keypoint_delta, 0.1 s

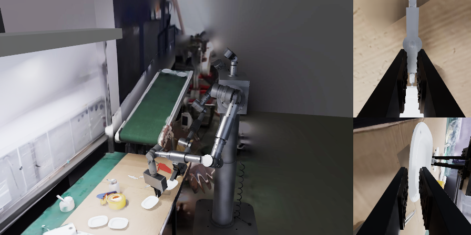R -28 997 1519, -43 49 -76, -26 -87 -41, 11. L -114 1017 1388, 12 98 16, 78 0 -63, 8. Camera 1053, 0 34 94, 100 0 0

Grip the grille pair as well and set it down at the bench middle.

R500503496499496497501504502 L500504496496500505503500499
